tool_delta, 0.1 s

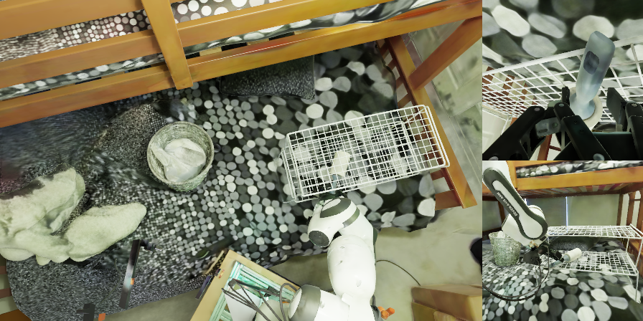R 378 1283 213, 38 71 60, -92 21 34, 45. Camera 1506, 0 97 25, 100 0 0

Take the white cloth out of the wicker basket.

R505484460507499504501
